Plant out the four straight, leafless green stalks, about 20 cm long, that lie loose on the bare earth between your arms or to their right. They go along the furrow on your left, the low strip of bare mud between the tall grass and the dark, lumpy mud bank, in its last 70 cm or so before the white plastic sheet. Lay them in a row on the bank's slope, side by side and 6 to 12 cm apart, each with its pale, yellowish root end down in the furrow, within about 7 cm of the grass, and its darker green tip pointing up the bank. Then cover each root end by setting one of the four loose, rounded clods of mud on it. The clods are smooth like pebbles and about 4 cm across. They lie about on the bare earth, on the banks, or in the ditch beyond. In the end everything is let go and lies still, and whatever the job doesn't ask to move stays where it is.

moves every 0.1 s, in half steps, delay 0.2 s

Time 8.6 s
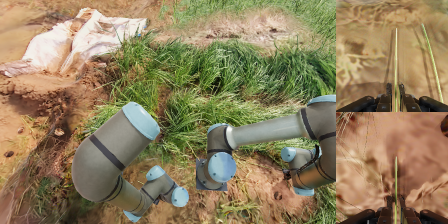C562 R689778283499598479401502514012 L484768267462591514540502592011

R500500498500500500488 L500500502500500500489
R500500500500500500495 L498500502500500500494
R500500500500500500495 L498500500500500500495
R500500502500500500495 L500500500500500500495
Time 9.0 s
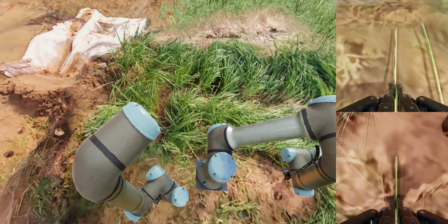C562 R689778282499598479401502514005 L484768267462591514540502592005

hold
hold
hold
hold
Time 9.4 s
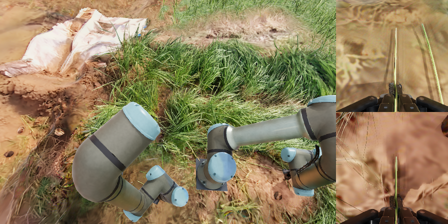C562 R689778282499598479401502514005 L484768267461591514540502592005

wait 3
R500498500 L500498500
hold
hold
R502492500 L500494500
R502486502 L500488500
R500464504 L500464500
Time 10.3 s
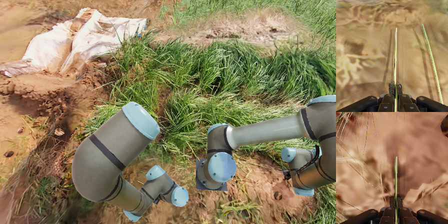C562 R689778283499598479401502514005 L484768267461591514540502592005

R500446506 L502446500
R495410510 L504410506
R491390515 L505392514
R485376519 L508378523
